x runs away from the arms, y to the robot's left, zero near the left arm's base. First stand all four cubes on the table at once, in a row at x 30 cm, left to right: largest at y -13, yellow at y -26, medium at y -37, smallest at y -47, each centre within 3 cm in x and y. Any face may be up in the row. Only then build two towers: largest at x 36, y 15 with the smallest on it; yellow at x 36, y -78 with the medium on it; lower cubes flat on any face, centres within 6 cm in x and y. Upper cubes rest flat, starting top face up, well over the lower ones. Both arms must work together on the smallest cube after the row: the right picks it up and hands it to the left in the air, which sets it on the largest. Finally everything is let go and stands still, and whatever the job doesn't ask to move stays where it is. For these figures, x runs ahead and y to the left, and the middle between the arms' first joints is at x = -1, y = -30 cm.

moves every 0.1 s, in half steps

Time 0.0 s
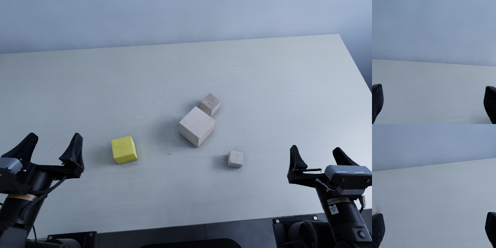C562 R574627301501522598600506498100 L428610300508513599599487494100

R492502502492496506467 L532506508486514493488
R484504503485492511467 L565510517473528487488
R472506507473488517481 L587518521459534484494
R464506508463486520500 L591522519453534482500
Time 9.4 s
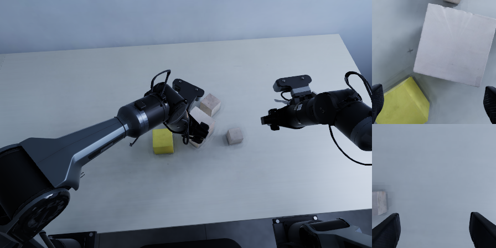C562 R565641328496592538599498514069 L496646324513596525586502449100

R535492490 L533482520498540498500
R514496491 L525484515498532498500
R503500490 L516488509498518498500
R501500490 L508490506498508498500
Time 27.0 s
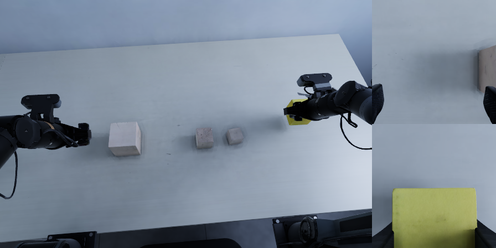C562 R589656342497593538600501507053 L419640314497592538600500507100

R636520543
R616526534
R599532529
R559534523
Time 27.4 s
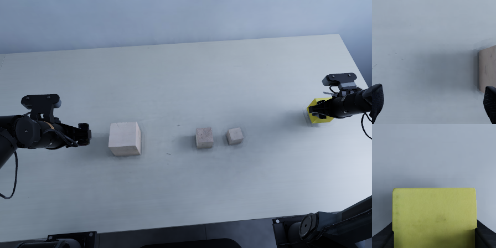C562 R609661346497593537600500507053 L419640314497592538600500507100

R527536517
R507524514
R501512514
R499504512
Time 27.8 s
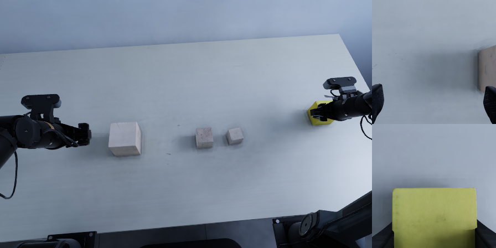C562 R612666347496593537600501508053 L419640314497592538600500507100

R499504510
R498504508502500500530
R498504508502500500530
R498504506502500500520
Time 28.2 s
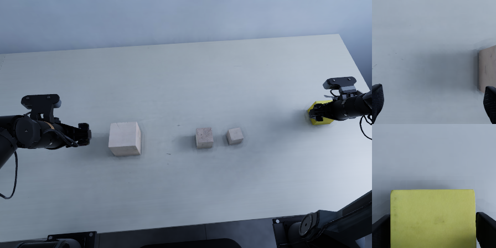C562 R612666347497593538600500508080 L419640314497592538600500507100

R496502506
R496502506
R496500508
R498500506
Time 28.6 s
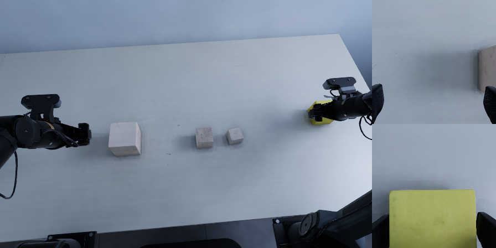C562 R612667347497592538600500508082 L419640314497592538600500507100

R498500504
hold
hold
hold
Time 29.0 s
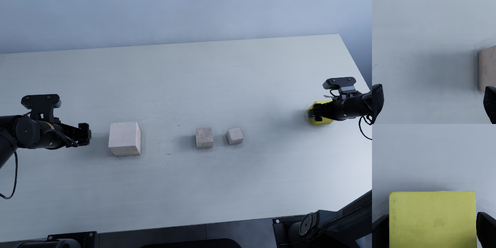C562 R612667347497592538600500508082 L419640314497592538600500507100

hold
R500474498 L526502499498500500500
R500448496 L552504499496500500500
R499408490 L590508497492498500500
R499374488 L612512496488498499500
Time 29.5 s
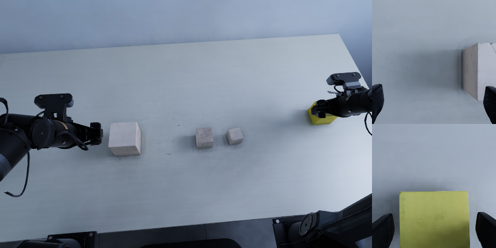C562 R611659347496592539600501508082 L429640314498593537600499507100

R457386476 L620516494484498501500
R416410464496500500500 L616516494484498501500
R378454456 L592514493486496503500
R358488451492502500500 L570512494490496503500
